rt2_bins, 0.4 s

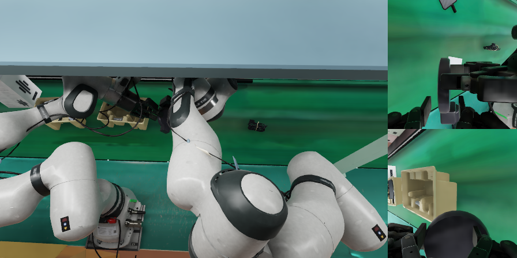R 369 156 150, 7 71 -71, -6 -70 -71, 69. L 337 187 176, -6 -71 -71, -6 -70 71, 44. Camera -106 -1 931, 46 4 -89, 4 -100 -3

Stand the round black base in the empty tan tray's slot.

0 128 128 128 128 128 128 174 128 123 123 128 128 128 242
